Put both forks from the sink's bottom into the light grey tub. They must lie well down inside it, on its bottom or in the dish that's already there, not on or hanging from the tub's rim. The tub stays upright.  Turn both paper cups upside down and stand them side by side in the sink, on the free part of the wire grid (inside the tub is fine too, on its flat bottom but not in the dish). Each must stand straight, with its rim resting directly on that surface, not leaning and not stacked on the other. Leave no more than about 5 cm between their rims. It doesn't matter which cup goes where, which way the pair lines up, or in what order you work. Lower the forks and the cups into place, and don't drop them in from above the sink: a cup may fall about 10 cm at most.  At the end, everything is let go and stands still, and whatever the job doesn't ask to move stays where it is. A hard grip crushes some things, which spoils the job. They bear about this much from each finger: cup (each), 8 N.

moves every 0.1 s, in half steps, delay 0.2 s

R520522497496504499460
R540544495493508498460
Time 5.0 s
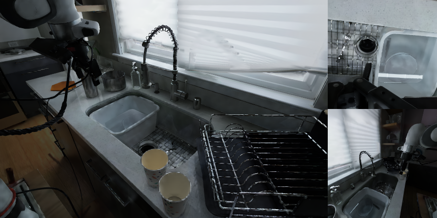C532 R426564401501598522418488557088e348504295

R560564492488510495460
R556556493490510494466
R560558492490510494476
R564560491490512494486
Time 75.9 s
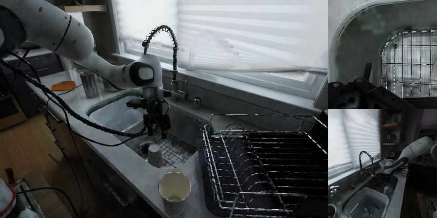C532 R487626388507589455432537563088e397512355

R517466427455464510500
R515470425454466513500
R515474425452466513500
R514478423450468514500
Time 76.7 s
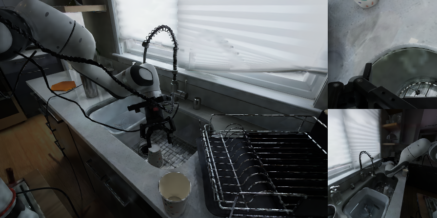C532 R490622368516566426409539515088e398514358

R512480422446478515500
R512480424444478516500
R512480424444480516500
R513480426444480516500
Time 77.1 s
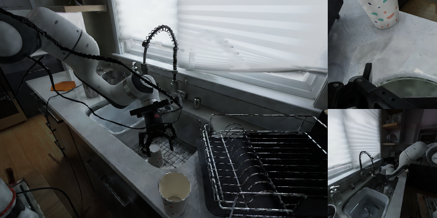C532 R491622358519549415405530496088e400517362

R515478425444480516500
R514478432447480513500
R512476440453482511500
R511474451458484507500
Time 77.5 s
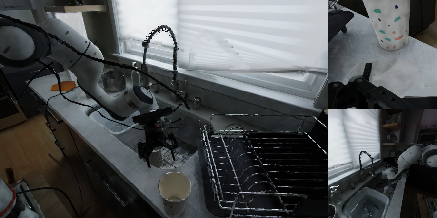C532 R492623349523532408403519483088e401521365

R510472468470488504500
R510470475473488501500
R509468479477490500500
R509468479477490500500
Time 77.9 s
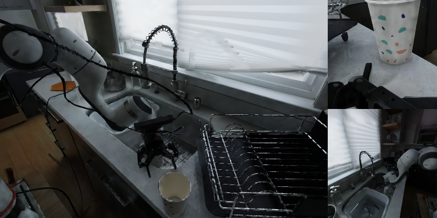C532 R493624342527518405404509475088e403524368

R508470477477490500500
R510472476477490500500
R508472477477490500500
R508472483479490500500
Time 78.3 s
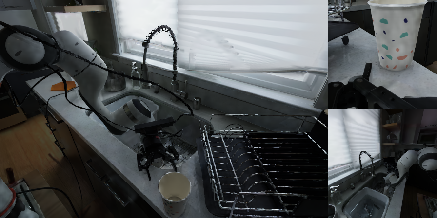C532 R493623338529512405404503471088e403525369

R507472490484492496500
R507470496488494495500
R508470500490494494500
R508468500490494494500
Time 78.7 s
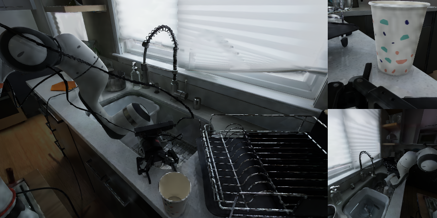C532 R493624336531508405405499469088e404526369

R508470500490494494500
R506476498493496496500
R502484499
R499492498
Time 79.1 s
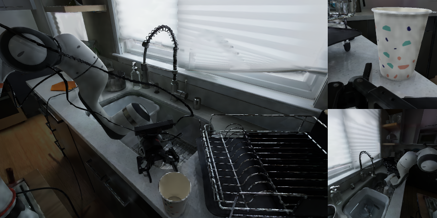C532 R494621336533504406405499467088e403526370

R499496498
hold
hold
hold
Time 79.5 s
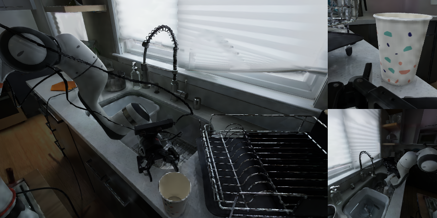C532 R495620336533503406406499467088e403526370

hold
R506500478
R512500455
R522502430
R528508415
R533516410508500500500
R532518412510500499500
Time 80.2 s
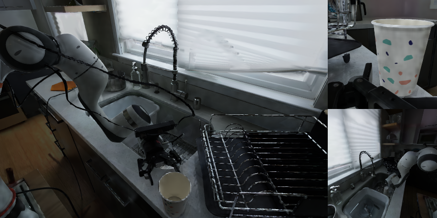C532 R496618330533500406406499467088e404525369

R525518439511498501500
R519516455509498502500
R516514467509498502500
R513514480508498500500
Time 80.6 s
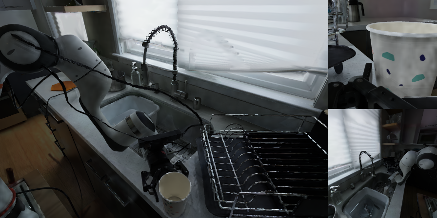C532 R500619318532500405405500468088e407525366

R511514487508498500500
R509514493508498500500
R507514496508498500500
R507514496508498500489
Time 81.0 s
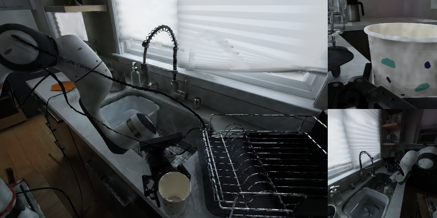C532 R501619315532500405405500468088e407524364

R507514496509498502489
R505512496506498500492
R503506497
R501504498
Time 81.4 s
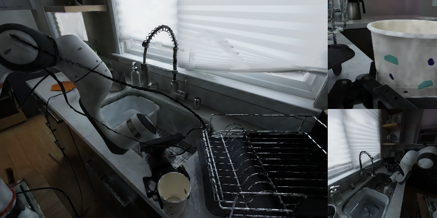C532 R502620315533502406406500467076e407524364

hold
hold
hold
hold
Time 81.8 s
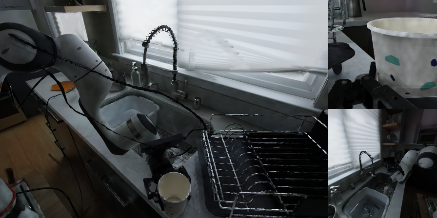C532 R502621314533503406406501467077e408523363

hold
R500488500
R500476500
R500464500
R498456499
R495450497
R493446496
R492456494495504505500
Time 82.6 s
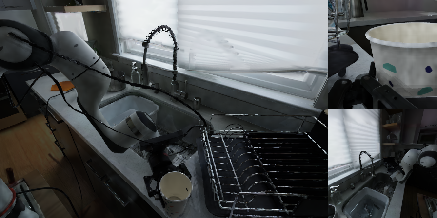C532 R503618315534505406406503466077e406522362

R493468496493504506500
R493476496493502506500
R495482495493502504500
R495484495491502505500
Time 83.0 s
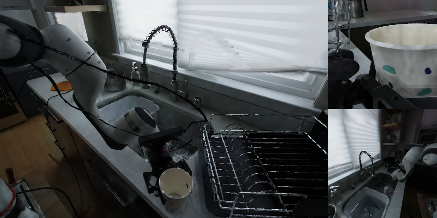C532 R503614315534506406406504466077e405519359

R495484497493502504500
R498486499493502504500
R498490501
R499492502
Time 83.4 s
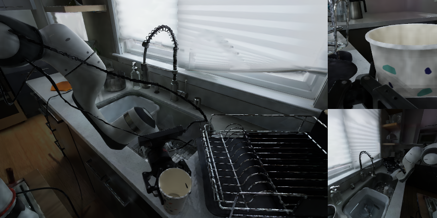C532 R502613314534505406406502466077e404518359

R499496504
R501498504
hold
hold
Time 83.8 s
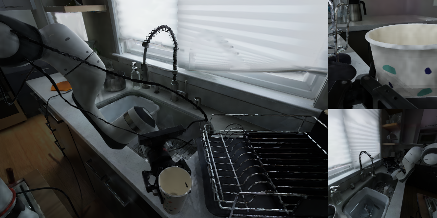C532 R502612314534503406406500466077e404518359

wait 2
R498502530502510493500
R494502560503518487500
R495504564502518485500
R498510582500520484500
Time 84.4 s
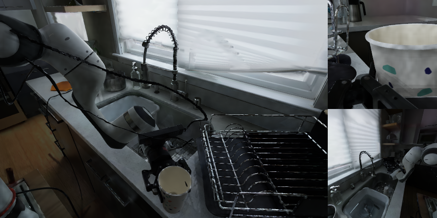C532 R501611315532503405405501468077e404519360

R499516587498524480500
R501518570497522482500
R505520578498524480500
R503522584498526478500
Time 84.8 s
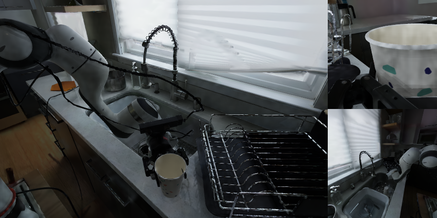C532 R499609326523503403403508477077e404522365

R503522570498522480500
R504522580500524477500
R501524587499526475500
R501524572500522477500
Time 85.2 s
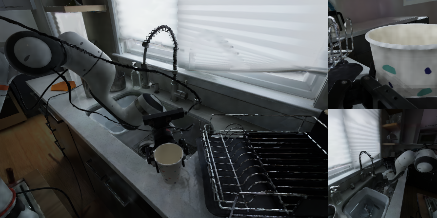C532 R499609336513501401402515487077e407530371

R506526552502516441500
R506528528502510402500
R503526512504508372500
R504522505505506360500
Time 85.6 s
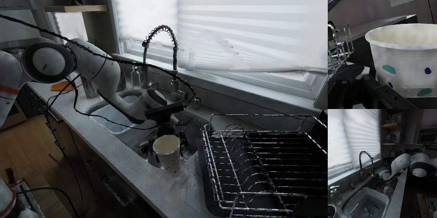C532 R498609346505501400405532495077e409537376

R504520505505504353500
R506522507504500351500
R508524508504498349500
R510528507506498349500
